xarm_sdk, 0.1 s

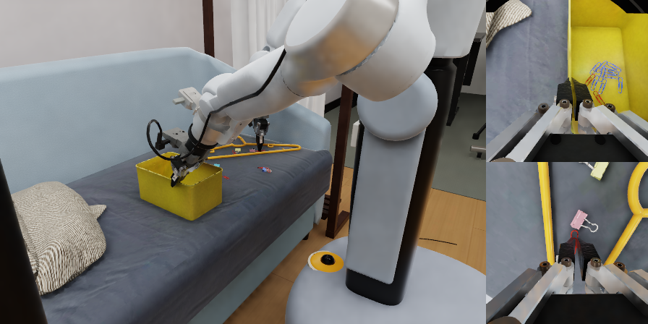R 496 -181 11, 0 0 -100, 76 -65 0, 6. L 430 307 88, 59 -1 -81, -2 -100 0, 3. Camera -156 846 484, 53 -75 -40, -82 -58 0
right.set_servo_cartesian([496.3, -181.4, 10.9, 179.9, -0.4, 49.5])
right.set_gripper_position(55)
left.set_servo_cartesian([430.5, 307.3, 88.1, -180.0, -36.1, -1.4])
left.set_gripper_position(22)

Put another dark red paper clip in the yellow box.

right.set_servo_cartesian([494.1, -181.5, 25.2, 180.4, -0.3, 49.2])
right.set_gripper_position(0)
left.set_servo_cartesian([430.7, 307.6, 88.4, -179.9, -36.1, -1.4])
left.set_gripper_position(0)
